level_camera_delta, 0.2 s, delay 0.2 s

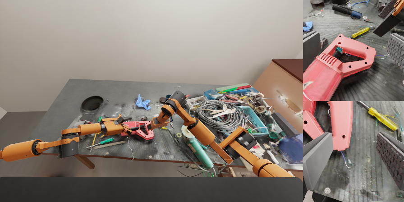R 27 673 407, -11 94 34, 96 1 29, 50. L -97 611 399, 67 56 48, 58 0 -81, 71. Base. Camera 801, 0 73 69, 100 0 0

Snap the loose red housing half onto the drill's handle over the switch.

R505495505501502500501 L500500500500500500501
